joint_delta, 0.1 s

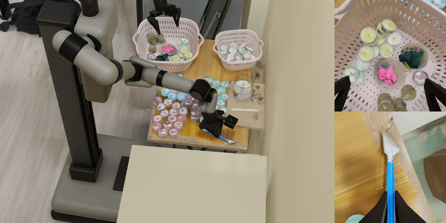R joints 20 -44 -5 -109 -42 77 6, 525 -103 24, 35 -13 -93, -34 -94 0, 8. L joints -75 113 -108 -122 34 3 -29, 247 325 157, 34 -37 -86, -75 -67 -1, 89. Torso joints 622. Base. Camera 561 -1401 1782, -11 61 -78, 98 18 0

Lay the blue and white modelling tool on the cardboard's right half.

R488505479478495546497495 L500500500500500500500501 B500500500
